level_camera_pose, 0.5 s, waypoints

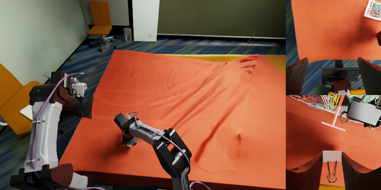R -79 783 339, -7 97 24, 100 8 -2, 32. L -296 524 367, 3 89 46, 100 -1 -5, 87. Camera 823, 0 72 70, 100 -1 0
R480696335493597524600508498032 L426631342503589546600499495087

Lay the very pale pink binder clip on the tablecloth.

R482699335495597526600505498043
